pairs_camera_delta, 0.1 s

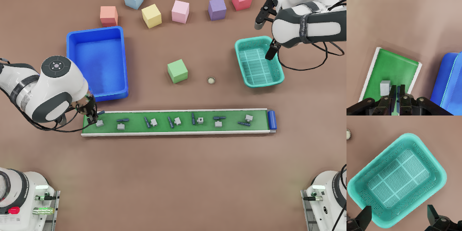R 365 -241 1038, 1 34 94, 50 -82 29, 86. L -288 -4 1039, 1 34 94, -37 -87 32, 8. Camera 1038, -2 -34 -94

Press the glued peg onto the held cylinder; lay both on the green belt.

R: position x=+1 y=+1 z=-3 rotation rx=+0.4 ry=+0.3 rz=-0.5 grip=-1 | L: position x=+0 y=+0 z=+0 rotation rx=+0.0 ry=+0.1 rz=+0.1 grip=-8
